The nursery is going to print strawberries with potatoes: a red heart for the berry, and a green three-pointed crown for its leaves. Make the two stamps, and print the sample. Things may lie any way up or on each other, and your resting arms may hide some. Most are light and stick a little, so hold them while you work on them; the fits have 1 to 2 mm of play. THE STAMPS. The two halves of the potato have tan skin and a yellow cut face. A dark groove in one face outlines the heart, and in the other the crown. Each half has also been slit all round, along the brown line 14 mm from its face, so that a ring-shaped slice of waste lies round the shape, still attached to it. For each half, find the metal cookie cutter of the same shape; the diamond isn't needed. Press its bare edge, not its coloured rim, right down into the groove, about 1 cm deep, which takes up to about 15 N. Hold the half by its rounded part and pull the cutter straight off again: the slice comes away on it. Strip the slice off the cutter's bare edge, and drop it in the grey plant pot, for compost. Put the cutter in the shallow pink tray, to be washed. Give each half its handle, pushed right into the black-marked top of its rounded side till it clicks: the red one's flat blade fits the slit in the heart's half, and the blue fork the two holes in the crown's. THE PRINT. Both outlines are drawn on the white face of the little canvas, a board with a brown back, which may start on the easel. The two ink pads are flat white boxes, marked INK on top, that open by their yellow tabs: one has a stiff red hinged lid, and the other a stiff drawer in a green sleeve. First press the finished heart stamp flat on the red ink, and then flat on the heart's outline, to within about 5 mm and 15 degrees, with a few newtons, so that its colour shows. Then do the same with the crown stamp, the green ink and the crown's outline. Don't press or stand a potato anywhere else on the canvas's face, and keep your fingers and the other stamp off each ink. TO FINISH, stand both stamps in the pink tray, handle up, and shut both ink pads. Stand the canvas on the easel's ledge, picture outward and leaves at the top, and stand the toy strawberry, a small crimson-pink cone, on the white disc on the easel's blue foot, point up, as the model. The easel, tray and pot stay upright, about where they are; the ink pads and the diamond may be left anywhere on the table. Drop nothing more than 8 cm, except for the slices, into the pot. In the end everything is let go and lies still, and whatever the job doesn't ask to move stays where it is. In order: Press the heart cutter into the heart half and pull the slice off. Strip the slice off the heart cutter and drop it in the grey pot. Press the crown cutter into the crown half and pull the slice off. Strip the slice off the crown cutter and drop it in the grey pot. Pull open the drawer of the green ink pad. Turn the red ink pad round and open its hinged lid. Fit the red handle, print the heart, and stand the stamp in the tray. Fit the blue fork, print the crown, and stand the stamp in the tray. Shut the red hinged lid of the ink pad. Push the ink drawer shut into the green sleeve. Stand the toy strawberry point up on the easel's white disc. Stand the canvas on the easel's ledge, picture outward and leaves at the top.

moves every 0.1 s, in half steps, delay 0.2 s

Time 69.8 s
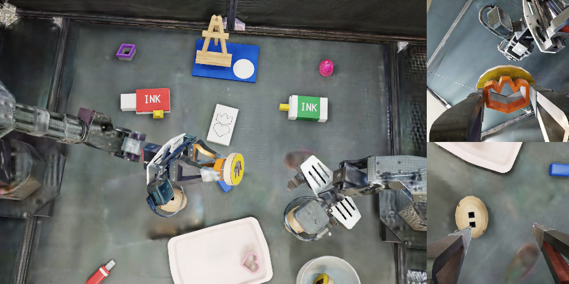C575 R551726277460591492442481579064 L513691286592476468539569561044

R422370528529516540500 L502488494
R431374519521514541500 L501488492
R439374512517514541500 L501492492
R447380510513514539500 L500492496
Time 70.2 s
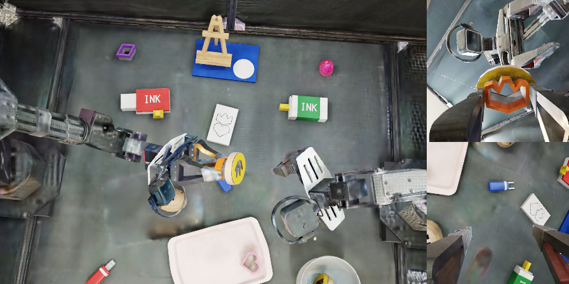C575 R538707282444581515458456579064 L514691286592475469540568561044

R452386505511512537500 L500494498
R456418507508508528500 L500496500
R457444511506504522500
R457466511503504516500
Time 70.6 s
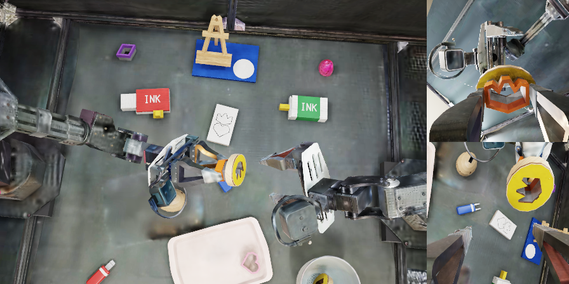C575 R530691284431568525474444579064 L514690285591474468541568561044

R455474511501504516500
R467476510501502512500 L500496500
R479478510501502508500
R486480507500502506500
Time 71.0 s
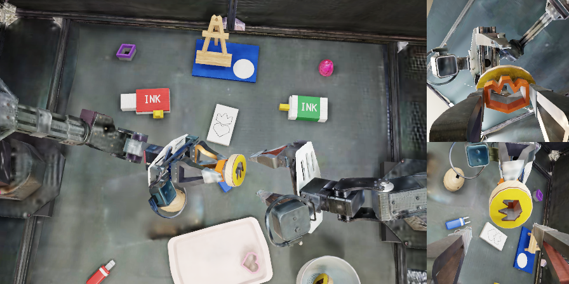C575 R525687284426562527479441578064 L514690285591474468541568561044

R488482505
R490482505500502506500
R490482503
R492486503
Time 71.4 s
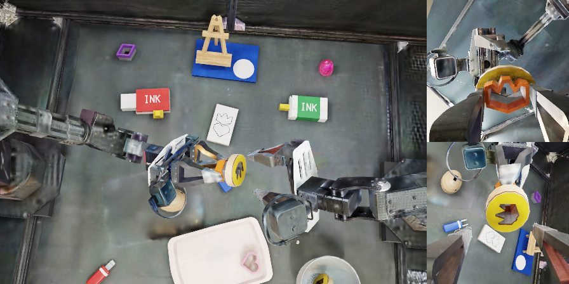C575 R524687285426561528480440578064 L514690285591474468541568561044

R496492502
R498496502
hold
hold
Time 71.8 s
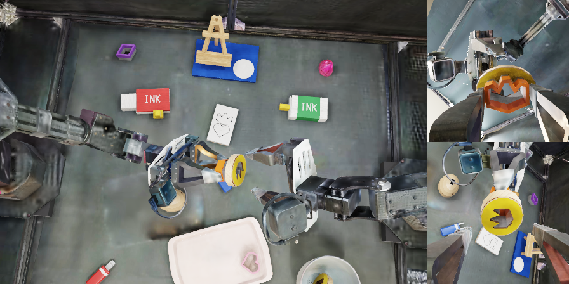C575 R523685285425560528482440578064 L514690285591474468541568561044

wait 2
R492508503498500500500
R484516505496500500500
R486516505
R486512505
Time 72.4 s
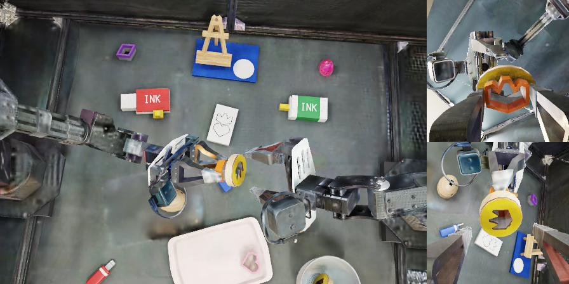C575 R522685285424559528482440578064 L514690285591474468541567561044

R486510503
R488510503
R488510501
R488508503
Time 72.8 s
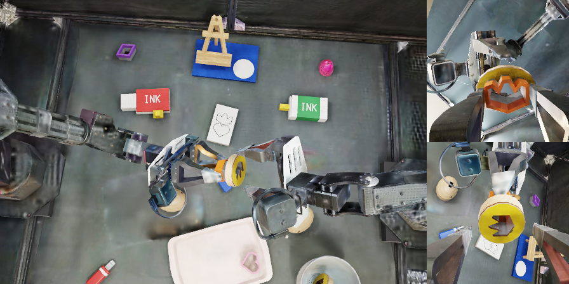C575 R519688287425560527482441579064 L514690285591474468541567561044

R486510503
R488508503
R492504501
hold
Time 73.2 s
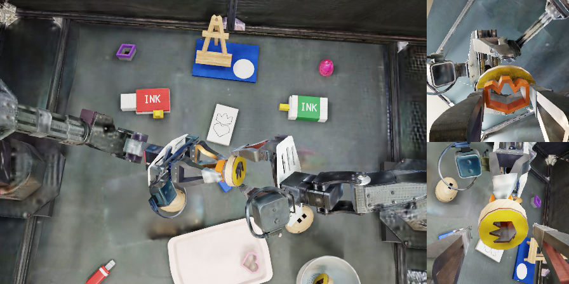C575 R517689287425560527482441579064 L514690285591474468541567561044

hold
hold
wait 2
R502500500500500502460
R502500500500500502460
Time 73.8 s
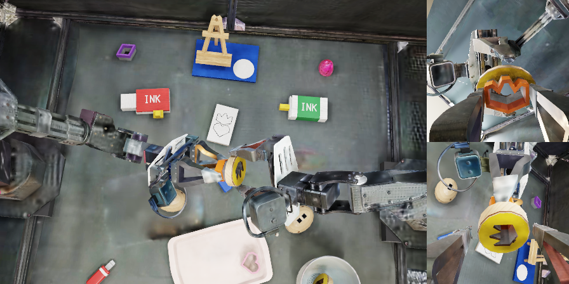C575 R516690287425560527482441579064 L514690285591474468541567561044

R502500500500498500460
R502502500500498500460
R502500500500498500460
R516500493
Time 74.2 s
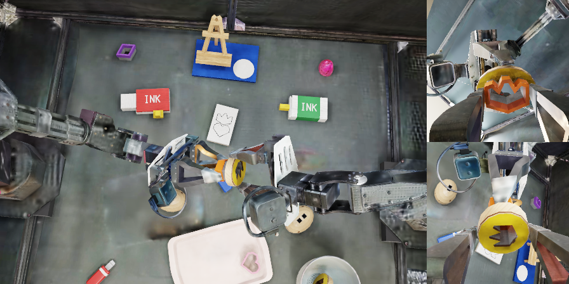C575 R516690287424559527483441579052 L514690285591474468541567561044

R529498490
R553480490
R572468491
R552478494
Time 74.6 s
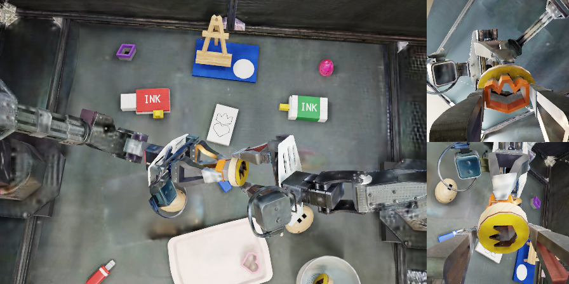C575 R519688287424559527483441579052 L514690285591474468541567561044

R526496492
R510508493
R508508495
R506508494
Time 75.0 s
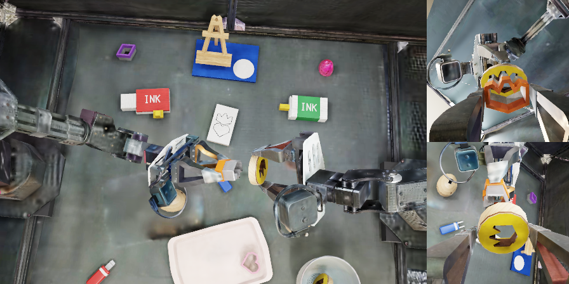C575 R526684287423558527484441579052 L514690285591474468541567561044

R506506494
R504506496
R504504498
hold
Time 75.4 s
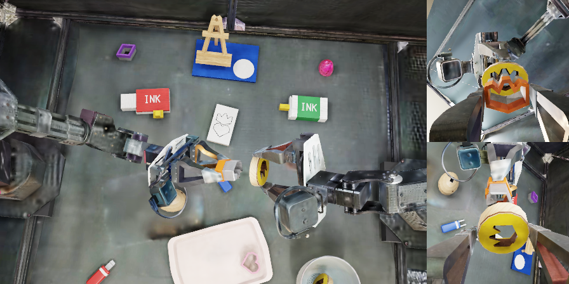C575 R526685286424559527483441579052 L514690285591474468541567561044

hold
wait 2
R510522467492494495490 L522520498495498514490
R521546432483488489490 L546540497490496531490
R532562410479484485490 L558550492485494537490
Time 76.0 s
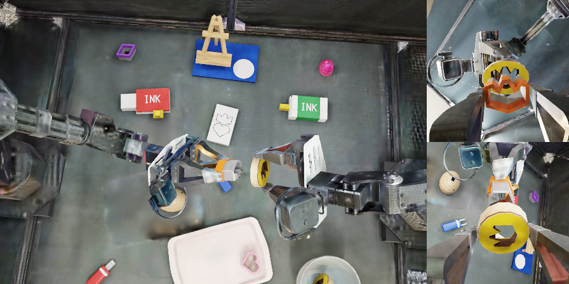C575 R527686286424560526482442579052 L514690285591475468540568561044

R537562403477484484490 L559554490485492539490
R545562407475484482490 L555554488483492539490
R550562410475486482490 L551554486483492539490
R560564408476484480490 L547556485481490541490
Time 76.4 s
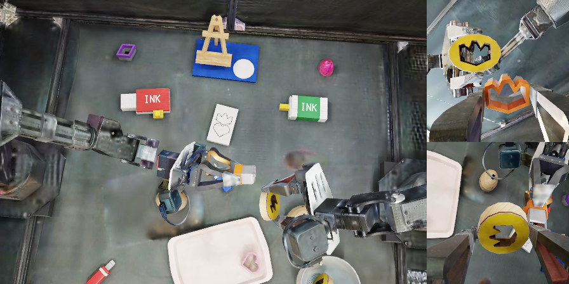C575 R532695270428569511469454583052 L523699284596493473521580556044

R567564401476482478490 L545560481479490544490
R579566400474482476490 L538562475479488546490
R589568401474482472490 L532560474477488546490
R588562414476484474490 L522552472479488540490
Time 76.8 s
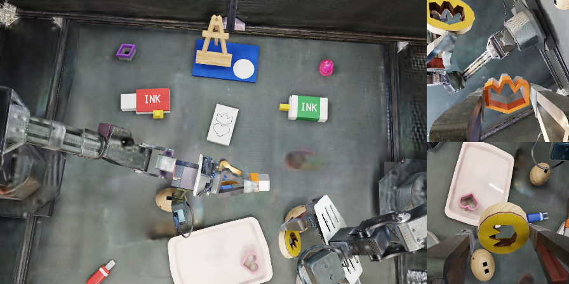C575 R544707253438578493455471585052 L530710282596516479496589546044

R583552426480486475490 L516544473482490535490
R578544438484488477490 L512534475484490531490
R572540447484490479490 L508530475486492527490
R548526467491494487490 L504530472484492529490
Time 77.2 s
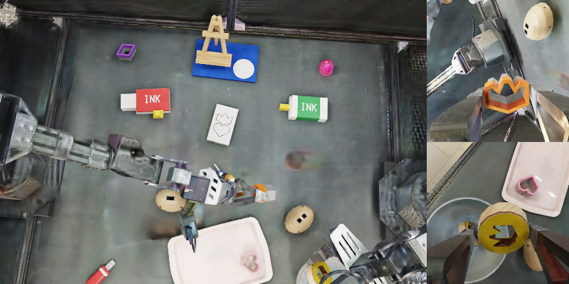C575 R559717239452585477444491582052 L533720278591537482470589534044

R523516484495498492490 L502530468482492531490
R506506494 L495536458481490539490
L488542451481488543490
L475544438481488547490
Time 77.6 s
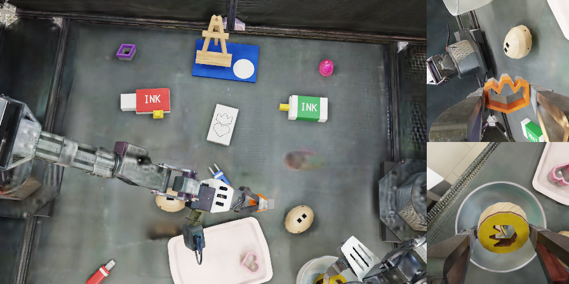C575 R567721233460587471440499580052 L533726274583553483451584522044

L467544432479486550490
L465530434483488543490
L466522442485488539490
L464518444487490537490
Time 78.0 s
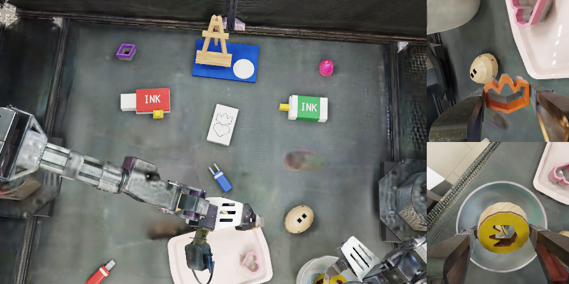C575 R567721233460587471440499580052 L528735264566573482427568507044

L462514447488490535490
L456510443488492535490
L452506439489492537490
L446502440491494539490
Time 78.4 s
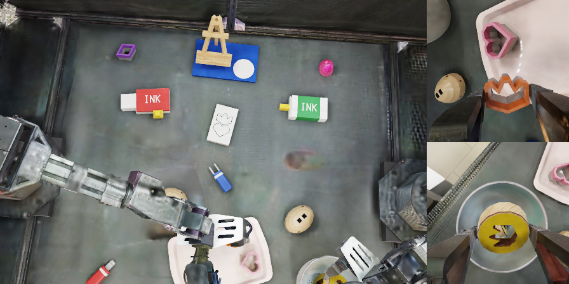C575 R567721233460587471440500580052 L520740255549585480413549496044

L441498438491494541490
L431494433491494545490
L421490427491494549490
L431508439495498538490
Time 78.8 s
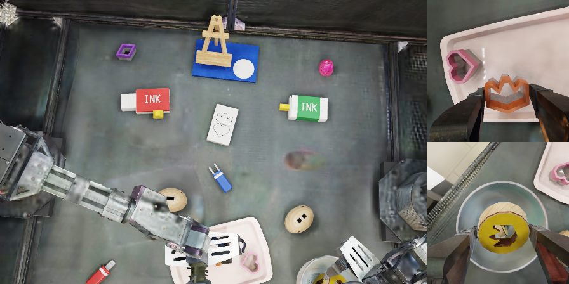C575 R567721233460587471441500580052 L509741246527593477404525488044

L449528456498500528490
L476532474499500514490
L491528485498500506490
L499522490
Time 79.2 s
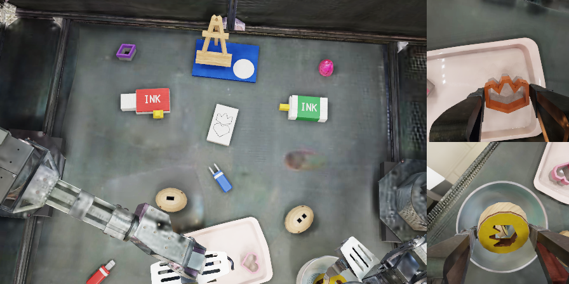C575 R567721233460587471441500580052 L498745237507597476401503484044

L499526492
L498518496
L498508496
L498502496
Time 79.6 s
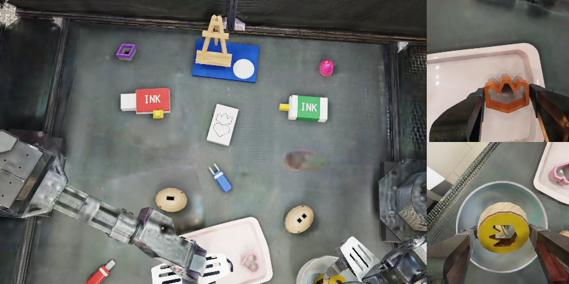C575 R567721233460587471441500580052 L498750236506597475402501483044

L496500496
L498500496
hold
hold
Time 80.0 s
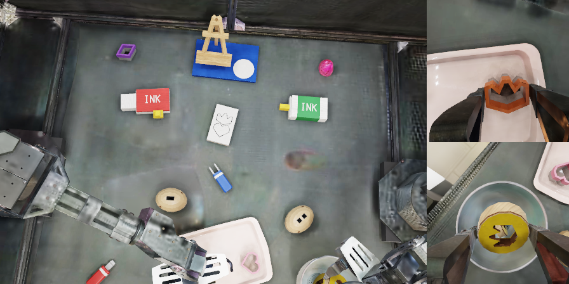C575 R567721233460587471441500580052 L498750236505597475402501483044

hold
hold
hold
hold
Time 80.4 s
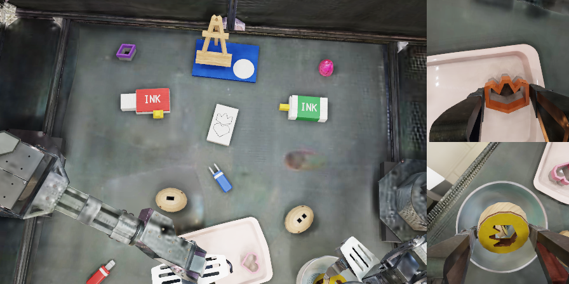C575 R567721233460587471441500580052 L498750236505597475401501484044

hold
R500500500500500500514 L500500500500500500514
R500500500500498500514 L500500500500500500514
R502502500500498500511 L502500500500500500512
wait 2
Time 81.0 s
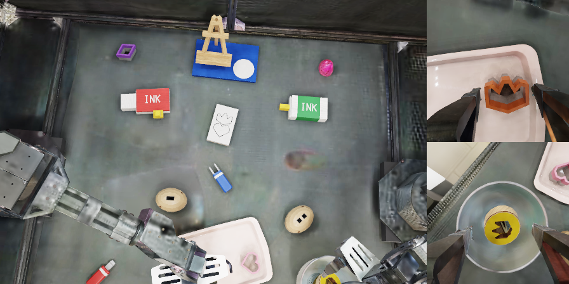C575 R567721233460587471441500580063 L497750236505597475401501484054

hold
hold
L505460516500496500500
L510420533500494500500
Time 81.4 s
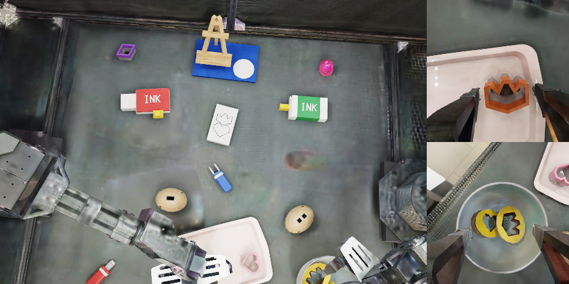C575 R567721233460587470440500580064 L497750236505597475401501484057

R493490515498514496500 L514424529498494496500
R484478525493528492500 L516450523498494494500
R473482538489542489500 L509476511498496496500
R465492545487548487500 L507484508
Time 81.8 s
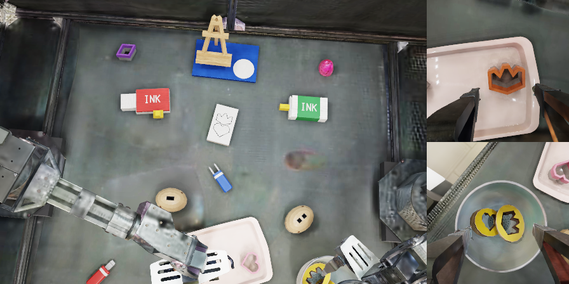C575 R567721234460587472444501583064 L498743238504597475401500483057

R465500547487552487500 L507484508
R467506546487552487500 L506484506
R471506544487550487500 L504488506
R471508546485550487500 L502494504
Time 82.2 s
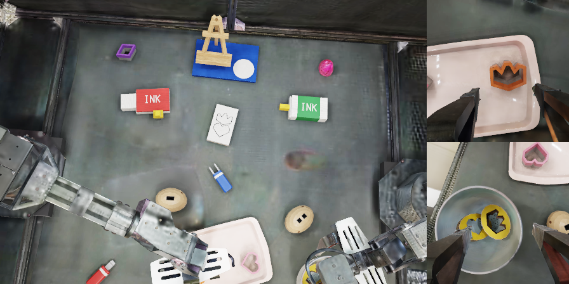C575 R562721242460589477471511595064 L498742239505597475401500483057

R473506546485550489500 L500496502
R473504546485550491500
R475504546487550491500
R475506548487550491500
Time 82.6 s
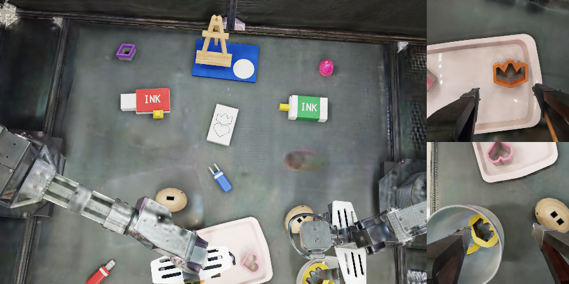C575 R558723250461590482499520598064 L499740239506596474402501482057

R478508554485550491500
R478508556485552491500
R481508566483562489500
R481510572481568489500
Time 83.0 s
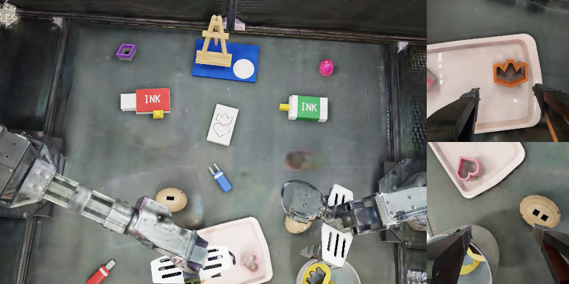C575 R555725258462591486531527591064 L499740239506596474402501482057

R484510579479574489500
R486514583477576490500
R492514587477578490500
R494514587477580490500
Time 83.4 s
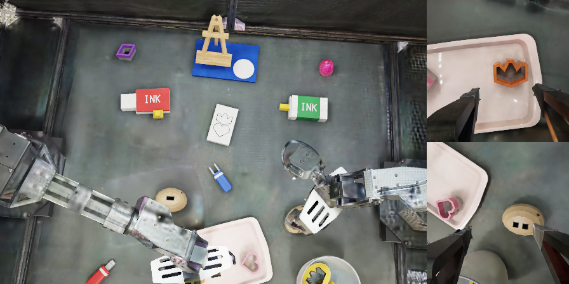C575 R552728273464593492571533562064 L499740239506596474402501482057

R500514586477578492500
R504512586479576493500
R506510578482568495500
R509510568484562495500
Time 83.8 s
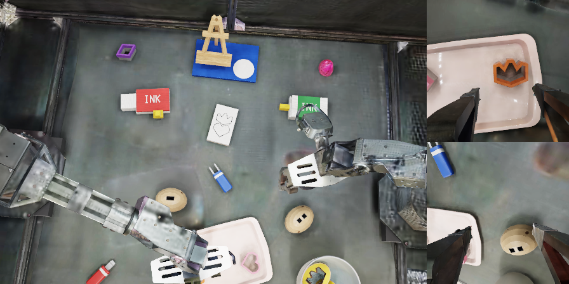C575 R551731287466594496592534521064 L499740239506596474402501482057

R510510559486554495500 L523500518500488500500
R510506555486550497500 L547500537498478498500
R512506555486550497500 L583498570496464494500
R514506555486550497500 L605504589494456494500
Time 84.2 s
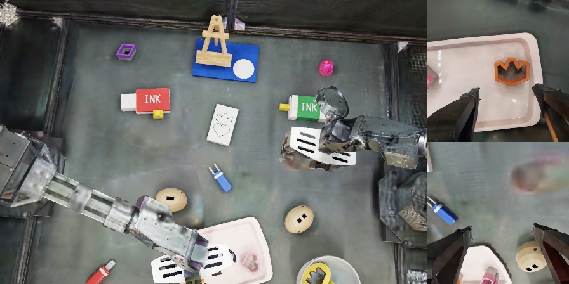C575 R553734301469595499592530475064 L500740241507596474402501478057

R518508557486552497500 L614508608494448494478
R520510559486556497500 L617510620493446492478
R524510560486558497500 L612508632491444491487
R526508560484558499500 L604510639491446491500
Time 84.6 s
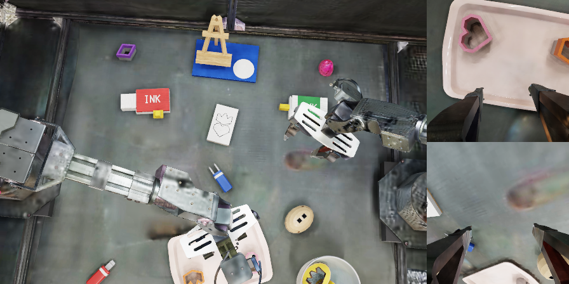C575 R557736310471596500579524444064 L517739257517595474413503452043

R528508558484556499500 L595510646491446491500
R532510560484558499500 L589508650493446490500
R532510554486554499500 L575506645493450490500
R531508548486552499500 L564508640493456490500
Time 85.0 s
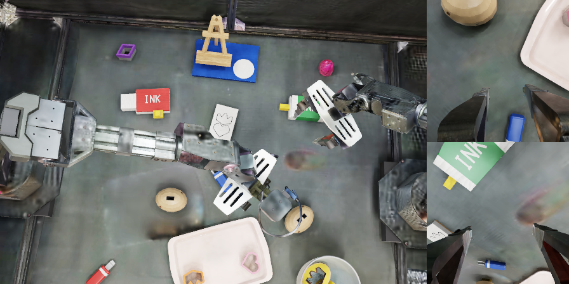C575 R562738321472596502554517417064 L533740283530593478435503424036

R531508542486548499500 L552506633495460490500
R531508542488546499500 L543506629495460490500
R531506540490544501500 L537504624495462490500
R531506536488542501500 L533506622495464492500
